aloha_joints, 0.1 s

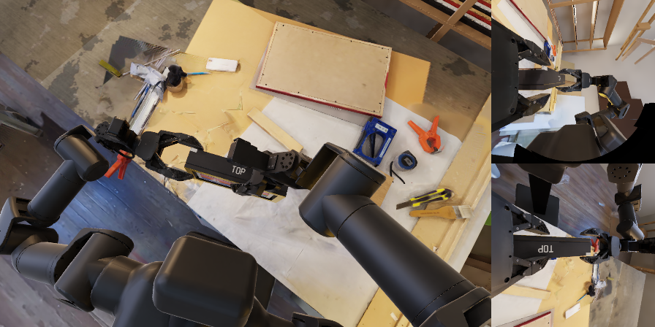R joints 10 -158 -33 -127 -111 10 37, 319 35 283, -3 54 -84, 100 9 2, 56. L joints 20 57 26 -132 62 17 -64, 306 146 293, 7 -100 -2, -100 -7 -3, 75. Camera 158 -38 957, 27 9 -96, 36 -93 1
[0.343, 0.994, 0.447, -2.312, 1.090, 0.296, -1.115, 0.70, 0.166, -2.761, -0.576, -2.219, -1.938, 0.175, 0.642, 0.52]

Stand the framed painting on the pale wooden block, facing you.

[0.387, 0.980, 0.517, -2.272, 1.085, 0.298, -1.176, 0.70, 0.166, -2.761, -0.576, -2.219, -1.938, 0.175, 0.642, 0.14]
